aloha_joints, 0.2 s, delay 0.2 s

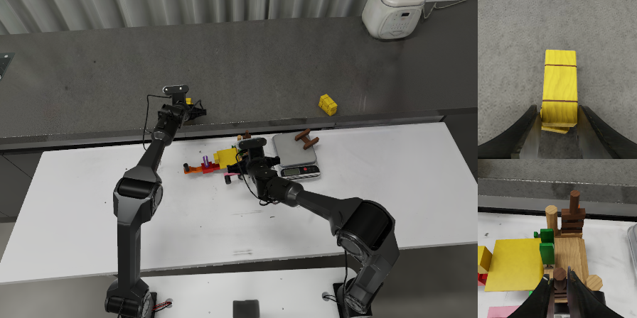R joints 44 102 -67 -70 28 92, 406 -31 141, 76 16 -63, 19 -98 -3, 9. L joints -12 131 -119 11 38 -19, 612 181 139, 71 -1 -71, -1 -100 0, 28. Camera -98 10 933, 53 -1 -85, -5 -100 -2
[-0.215, 2.292, -2.083, 0.197, 0.667, -0.334, 0.28, 0.773, 1.780, -1.162, -1.220, 0.487, 1.598, 0.09]

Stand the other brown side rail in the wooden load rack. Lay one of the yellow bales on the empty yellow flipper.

[-0.215, 2.292, -2.083, 0.197, 0.667, -0.334, 0.22, 0.771, 1.765, -1.164, -1.209, 0.486, 1.588, 0.22]
